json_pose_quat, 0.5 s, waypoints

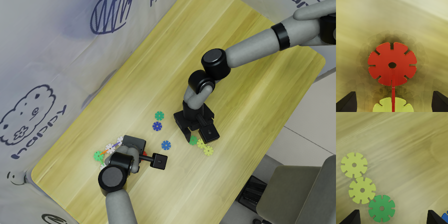R 295 -21 98, -41 45 -79, 59 79 14, 47. L 434 126 35, 0 -2 -100, -29 96 -2, 54. Camera 330 91 875, 10 -17 -98, -86 -52 0
{"right": {"position": [0.295, -0.021, 0.098], "rotation": [0.280, -0.277, -0.904, -0.166], "gripper": 0.047}, "left": {"position": [0.434, 0.126, 0.035], "rotation": [0.001, -0.149, 0.989, -0.010], "gripper": 0.054}}

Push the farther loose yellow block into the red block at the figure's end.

{"right": {"position": [0.277, -0.020, 0.071], "rotation": [0.164, -0.020, -0.984, -0.072], "gripper": 0.048}}
